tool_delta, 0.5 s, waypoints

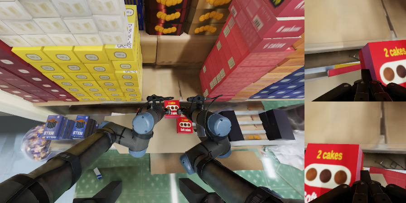R 190 688 238, -23 83 51, 97 18 13, 0. L 79 689 234, 36 81 47, 93 -32 -15, 0. Camera 1294, 2 93 38, 100 -2 0

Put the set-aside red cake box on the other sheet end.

R483472499500500499501 L483483487499500500500
